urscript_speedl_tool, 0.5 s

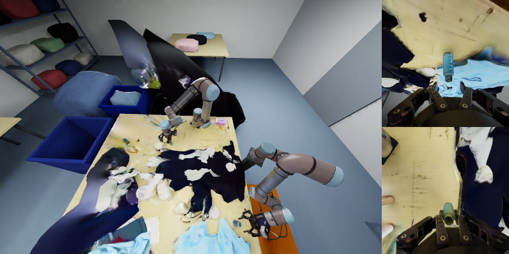R -220 1030 543, 0 100 0, -4 0 -100, 35. L 362 1034 -128, -83 52 -22, 26 0 -97, 66. Camera 1152, 0 82 57, 100 0 0

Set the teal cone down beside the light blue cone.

speedl(in_tool([0.017, 0.051, -0.028, 0.00, 0.00, -0.04]), a=5) # right
rq_move(255) # right
speedl(in_tool([0.000, 0.000, 0.000, 0.00, 0.00, 0.00]), a=5) # left
rq_move(62) # left
